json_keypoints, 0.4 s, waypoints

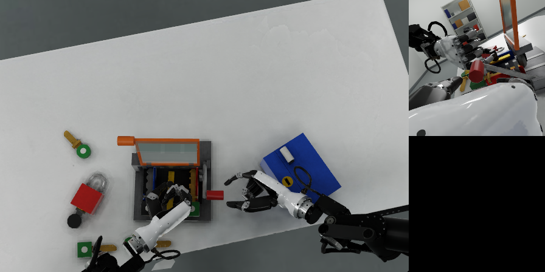R 320 -78 93, 12 99 -8, 89 -15 -44, 47, tips -18 111 203, -17 180 219, -32 110 174, -53 115 167, -72 125 156. L 378 47 74, 85 -13 -50, -18 -98 -5, 15, tips 30 117 189, 33 169 199, 39 126 148, 60 131 142, 81 134 135. Camera 170 16 1276, 25 -6 -97, -24 -97 0
{"right": {"points": [305.6, -197.1, 102.6, 290.3, -73.5, 107.8, 350.1, -83.3, 78.0], "thumb": [-18.1, 110.9, 202.9], "index": [-17.5, 180.2, 218.7], "middle": [-31.6, 109.6, 174.0], "ring": [-52.8, 115.0, 166.8], "little": [-72.0, 124.9, 156.4]}, "left": {"points": [275.7, 62.8, 134.8, 375.1, 30.0, 73.7, 381.3, 64.2, 75.3], "thumb": [30.0, 116.5, 189.3], "index": [32.8, 169.2, 199.3], "middle": [38.6, 125.9, 148.2], "ring": [60.3, 130.7, 141.9], "little": [81.5, 134.4, 135.2]}}

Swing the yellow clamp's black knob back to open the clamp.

{"right": {"points": [305.6, -197.1, 102.6, 290.6, -73.5, 107.6, 349.8, -83.2, 78.1], "thumb": [-18.1, 111.1, 202.9], "index": [-17.7, 179.5, 218.8]}, "left": {"points": [275.7, 63.3, 134.7, 372.9, 17.7, 73.0, 383.8, 77.8, 76.0], "thumb": [30.0, 116.6, 189.3], "index": [32.9, 170.8, 199.6]}}
